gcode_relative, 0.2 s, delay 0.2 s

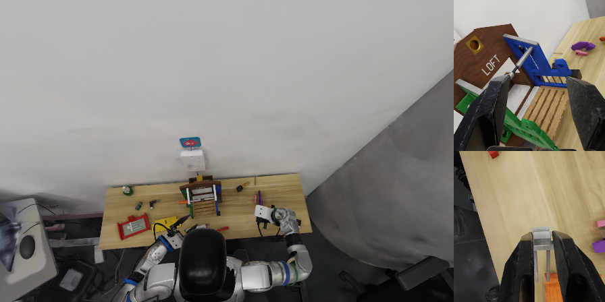R 224 -208 92, 12 53 -84, 97 -23 0, 13. L 189 79 211, 69 -71 -14, -67 -54 -50, 43. Camera 30 -40 1205, 43 -2 -90, -1 -100 2

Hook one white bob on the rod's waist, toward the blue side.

T1 G91 G1 X-7.0 Y34.4 Z19.6 A15.0 B0.9 C-4.9 S0.0
T2 G91 G1 X0.3 Y-0.6 Z0.4 A-0.2 B0.1 C0.2 S44.5
